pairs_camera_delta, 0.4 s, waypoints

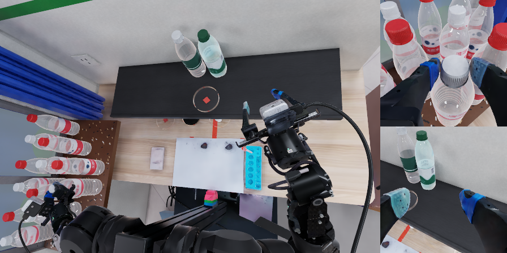R 152 -62 477, -23 -81 54, 89 -40 -23, 55. L -472 211 752, -59 -51 62, 63 -78 -4, 34. Camera 897, -33 -22 -92

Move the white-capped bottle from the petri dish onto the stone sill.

R: rotation rx=+0.1 ry=+0.0 rz=+0.0 grip=+1 | L: position x=+5 y=+1 z=-26 rotation rx=+0.6 ry=-0.4 rz=+0.0 grip=+23
